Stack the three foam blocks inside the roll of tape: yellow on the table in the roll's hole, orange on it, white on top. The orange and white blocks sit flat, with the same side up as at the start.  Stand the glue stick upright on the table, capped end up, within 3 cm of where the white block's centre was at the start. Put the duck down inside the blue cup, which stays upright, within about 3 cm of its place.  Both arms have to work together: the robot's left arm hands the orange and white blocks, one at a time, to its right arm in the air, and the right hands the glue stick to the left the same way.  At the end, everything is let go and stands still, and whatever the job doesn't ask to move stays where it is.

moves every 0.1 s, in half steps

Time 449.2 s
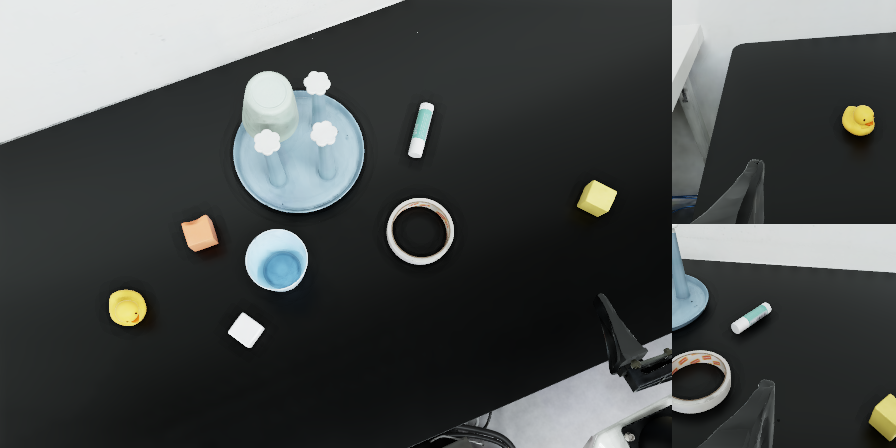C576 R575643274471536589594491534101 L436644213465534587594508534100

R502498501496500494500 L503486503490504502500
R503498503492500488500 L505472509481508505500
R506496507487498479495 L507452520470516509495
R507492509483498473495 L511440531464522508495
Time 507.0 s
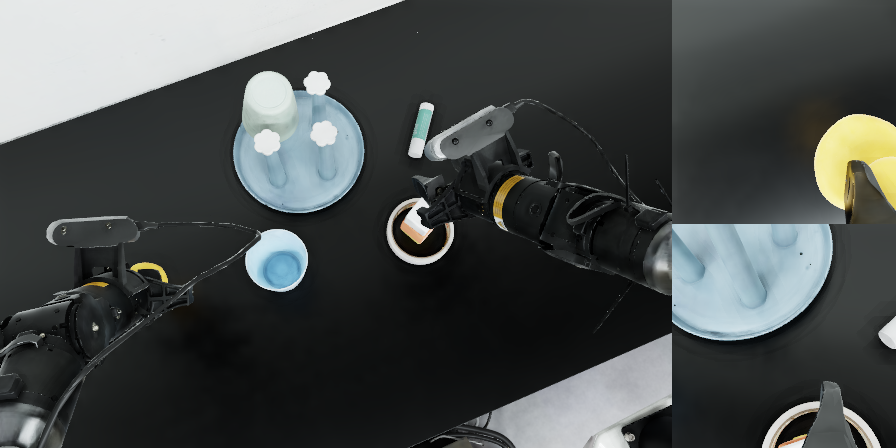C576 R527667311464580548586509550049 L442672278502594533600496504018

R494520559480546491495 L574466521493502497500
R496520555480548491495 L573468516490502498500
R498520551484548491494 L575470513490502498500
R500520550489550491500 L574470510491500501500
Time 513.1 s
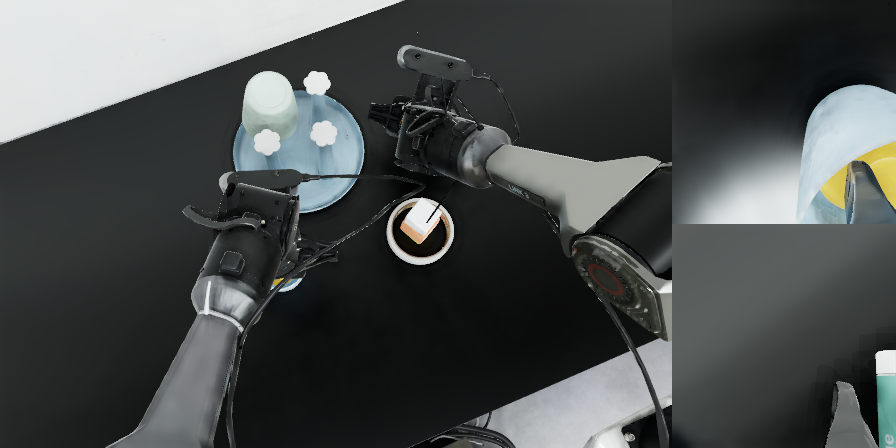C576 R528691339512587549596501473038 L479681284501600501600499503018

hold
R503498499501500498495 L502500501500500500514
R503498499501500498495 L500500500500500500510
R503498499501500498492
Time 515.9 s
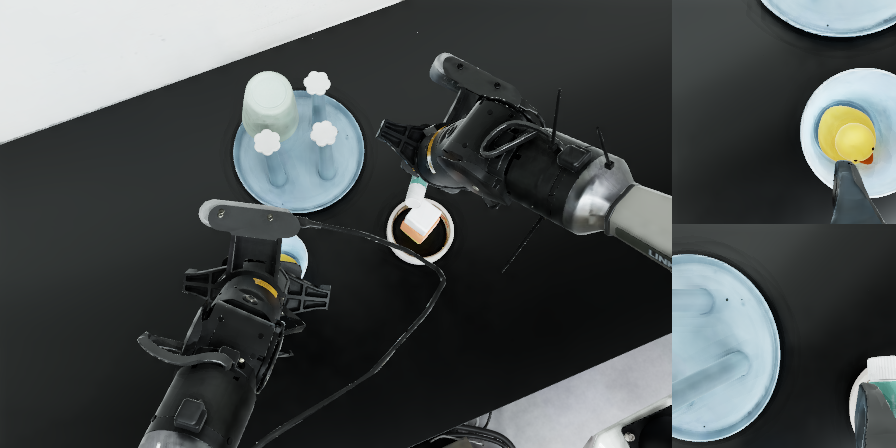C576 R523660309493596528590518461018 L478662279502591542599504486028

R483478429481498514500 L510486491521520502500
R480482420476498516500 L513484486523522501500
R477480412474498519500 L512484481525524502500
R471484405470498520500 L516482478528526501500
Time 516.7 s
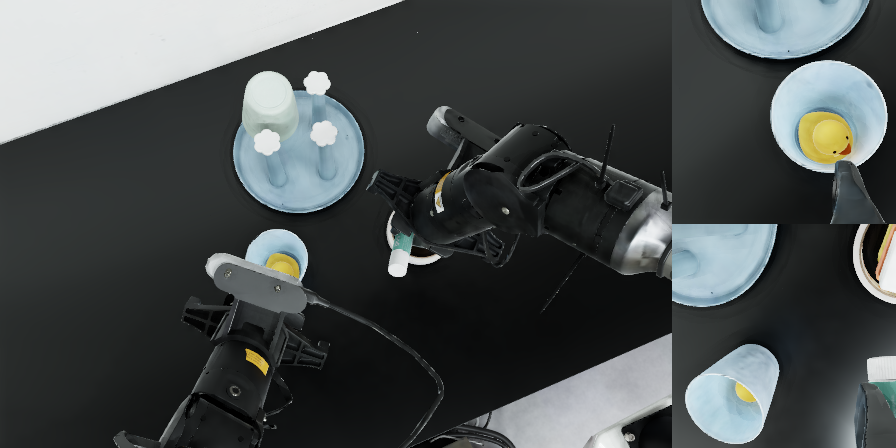C576 R516656287475597502586523455018 L480659272514579560593509465028

R466500427470496513500 L513484480525524498500
R462504427466498514500 L512482477528526497500
R454510424461498516500 L513478471531528494500
R443516419453500517500 L517476461533530488505
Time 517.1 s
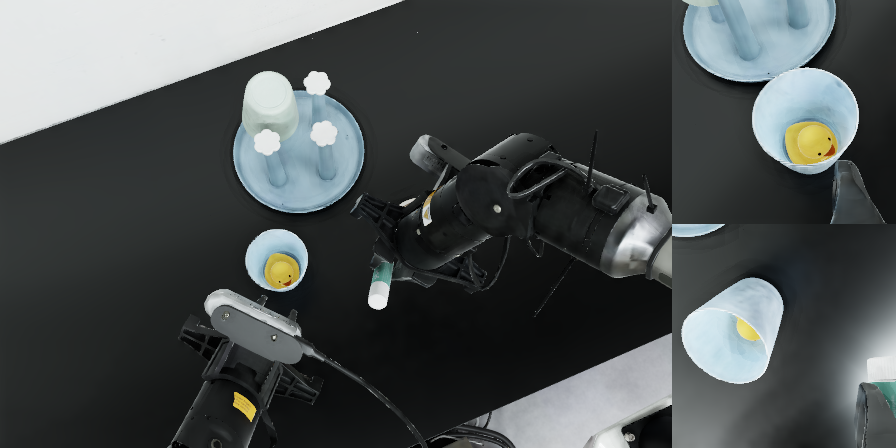C576 R510656277467593486584522450018 L481658267524570567588513454029

R436518420453500519500 L520474459535530485505
R455512443466498514500 L516478472527522488500
R455506452470500513500 L519474471525522487500
R455502457470500513500 L517474470523520486500
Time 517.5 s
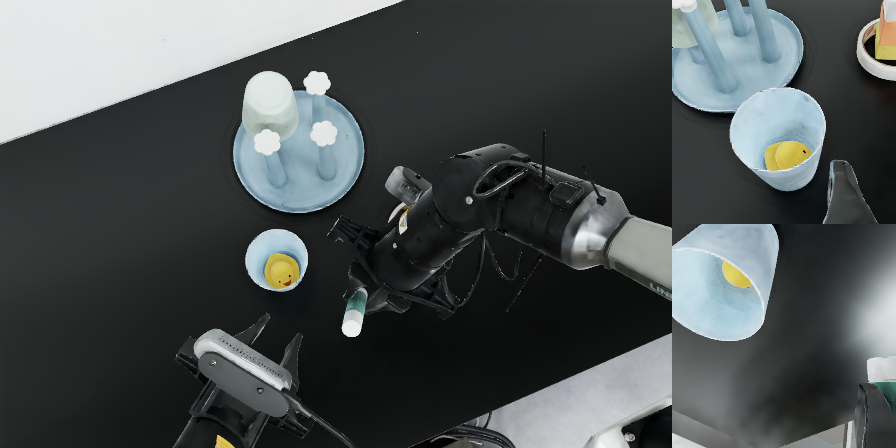C576 R503659270460587469582518445018 L482656262537558573583514447032

R454502456470502515500 L519474467523520486500
R466500463478500510500 L515480476515514491500
R470496469481500509500 L514480478515512491506
R472496473483500510500 L514480478512512492506
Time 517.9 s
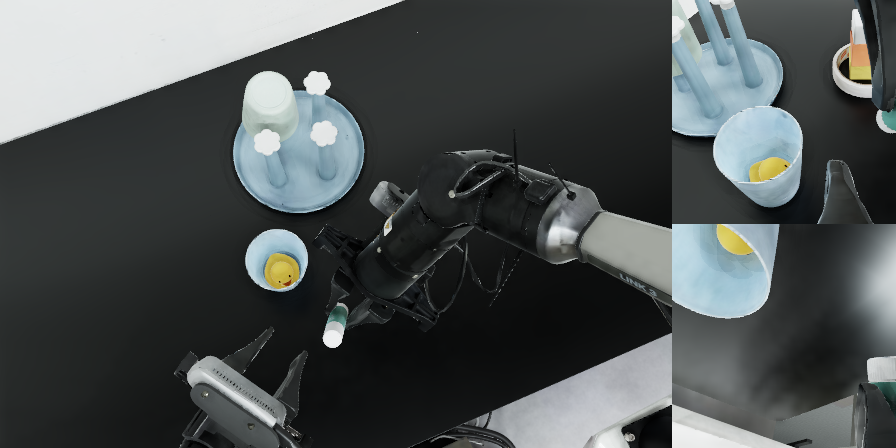C576 R498660266456581461580516441018 L484653258545550574580514442036

R472496473483500510500 L516482474513512490500
R476496474485498509500 L515482476510510491500
R478496475486498507500 L514484478510510491500
R478494475486498507500 L512484481509508493500
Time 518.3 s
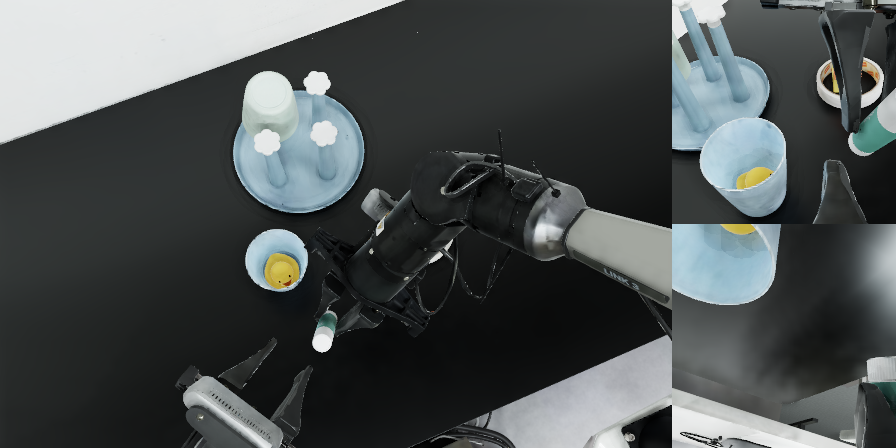C576 R495660264453577457578515440018 L485652255549545574578514440037

R477494477486500507500 L512484481509510493500
R479494478486500507500 L512486481509508493500
R485494480491498507500 L511488485507506494500
R488494482493498506500 L508490491506504496500
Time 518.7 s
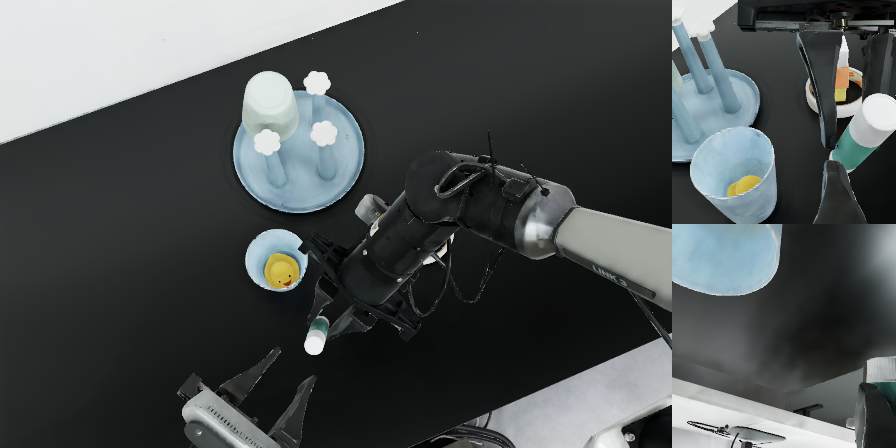C576 R493660263450574454577514438018 L486651253553542574577514438037

R491494485494498504500 L504492495
R494496484495498502500 L504494495
R494496484495496502500 L504494495
R496496485495498502500 L504494495
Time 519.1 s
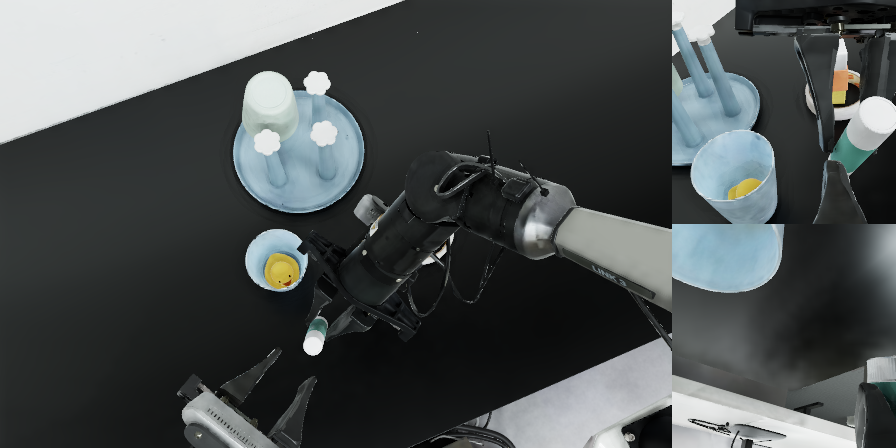C576 R493660263450574454577514438018 L486650253553541574577515438037

R495496487495498502500 L504494495
R495496487 L504494495
R495496487 L504496495
R496496485 L504494495
R495496487 L504494495
R495496487 L503494497
R497498488 L503494497
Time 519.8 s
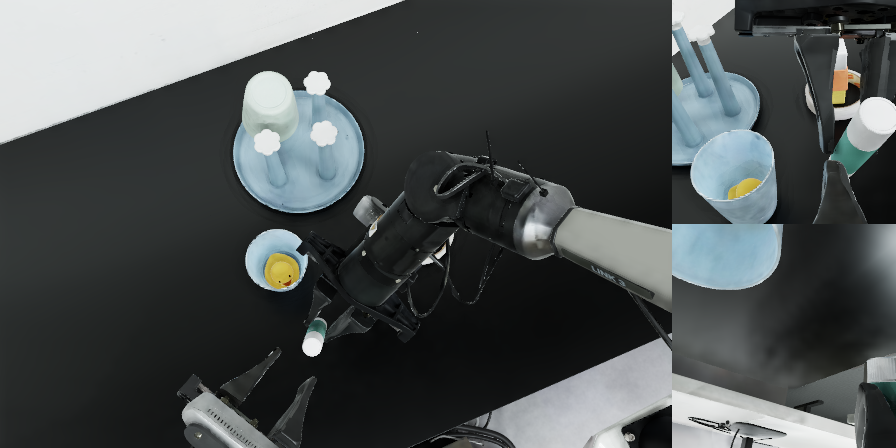C576 R493660262450573454577514438018 L486650253553541574577515438037

R496498489 L503494497
R496498489 L504494495
R496496489 L504494495
R496496489 L504496495
R496496489 L503496497
R496496489 L503496497
R496496489 L503496497
R497498492 L503496497
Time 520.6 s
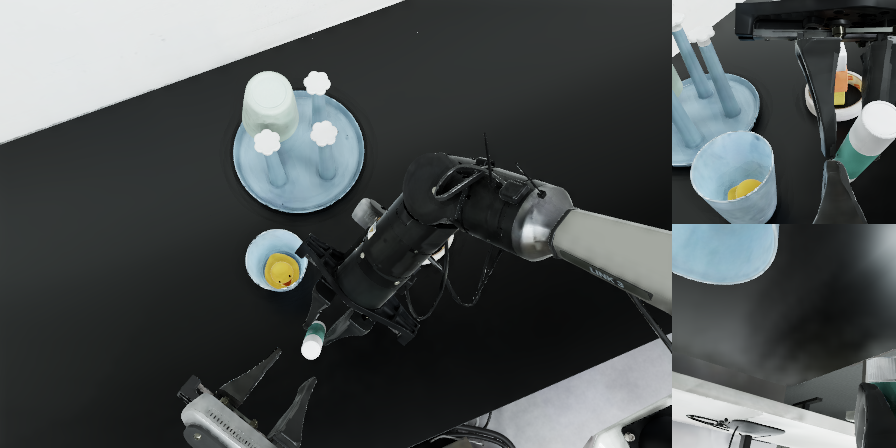C576 R492660262450573453578513438018 L486650253553540575577515437037

R498498495 L503496497
L503498497
hold
hold
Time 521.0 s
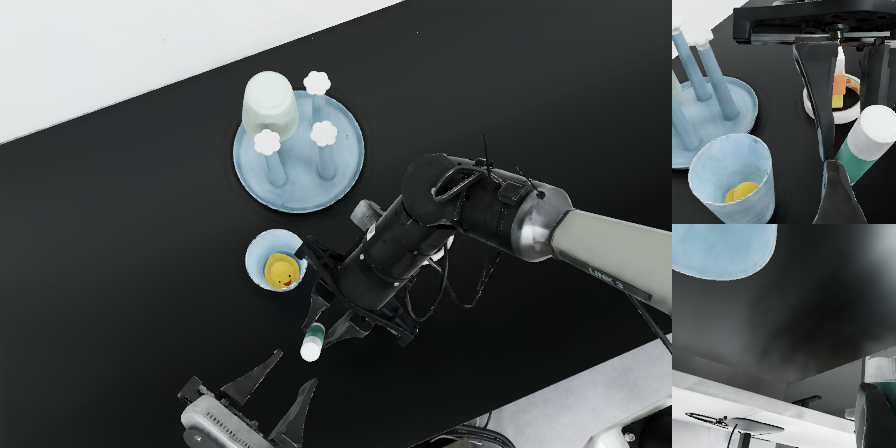C576 R492659261450572452578513438018 L487650253554540575577514437037

hold
hold
L512504514
L518508523502500501500
L519508528
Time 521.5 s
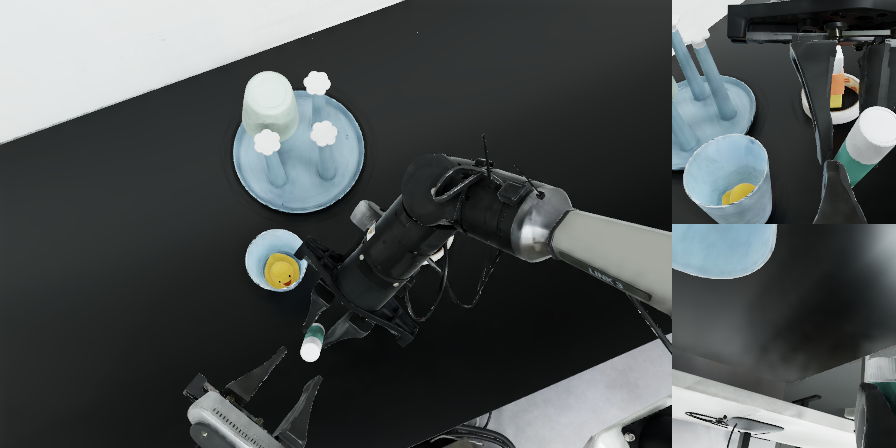C576 R492659261450572452578513439018 L488651254553540574577514437037

L517506531
L516504529
L515504526
L514504523
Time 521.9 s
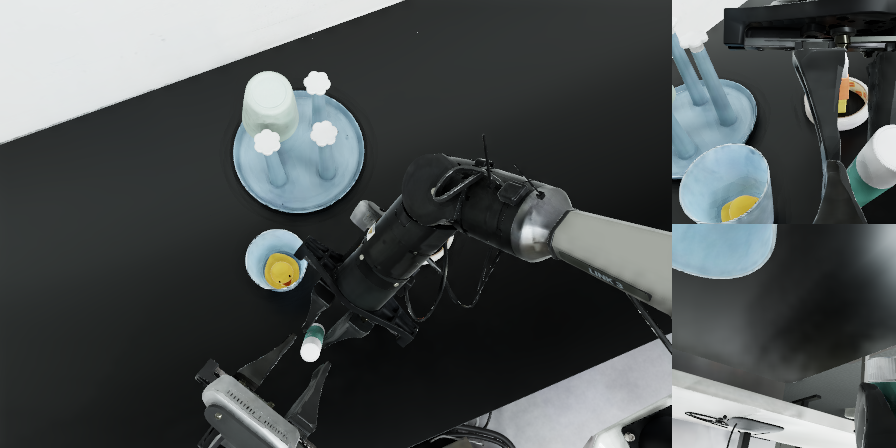C576 R492659261450572452578513439018 L490652257553540575577515438037

L514504523
L514504523
L515504522
L512502518
